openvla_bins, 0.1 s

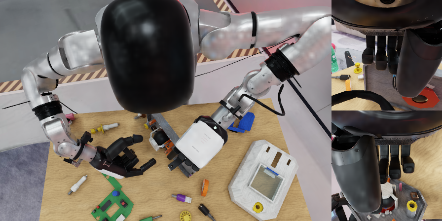R -59 123 628, 90 -44 5, 38 83 41, 73, tips 9 64 197, -10 195 197, -14 78 131, -32 80 122, -51 87 115. L 46 111 594, -37 1 93, 74 -60 30, 6, tips -59 -113 197, -69 -155 184, -50 -79 119, -66 -79 108, -83 -84 96. Camera 895, 0 -40 -92

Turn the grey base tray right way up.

128 128 128 128 128 128 167 128 128 128 128 128 128 128 128 128 128 128 128 128 128 128 128 128 128 128 128 128 0 128 128 128 128 128 128 128 128 128 128 128 128 128 128 128
